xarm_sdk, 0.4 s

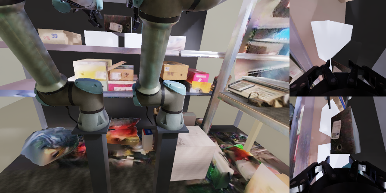R 438 0 159, 81 26 -53, 55 0 83, 72. L 437 230 160, 76 -44 -49, 54 -1 84, 71. Camera -565 -1 -2, 93 -10 -36, -8 -100 5
right.set_servo_cartesian([438.0, -0.5, 159.3, 122.7, -8.1, 102.5])
right.set_gripper_position(701)
left.set_servo_cartesian([437.3, 230.4, 160.2, 120.1, 13.4, 67.7])
left.set_gripper_position(690)

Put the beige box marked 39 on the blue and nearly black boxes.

right.set_servo_cartesian([411.6, 3.0, 157.5, 122.8, -8.0, 102.4])
right.set_gripper_position(697)
left.set_servo_cartesian([409.6, 230.9, 159.5, 120.1, 13.4, 67.7])
left.set_gripper_position(695)
